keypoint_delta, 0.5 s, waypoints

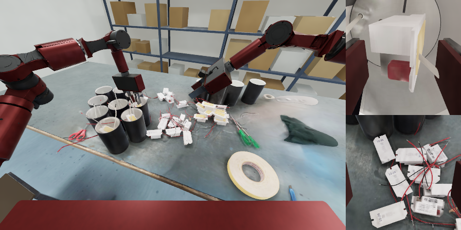R 90 254 436, -67 72 19, 27 0 96, 61. L -203 380 538, 15 98 -9, 87 -18 -46, 40. Base. Head 0 42. Camera 548, 0 67 74, 100 -1 0

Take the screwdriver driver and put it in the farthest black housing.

R500500500498500496501500505 L485415495496501503504499499 B500500500 E500499
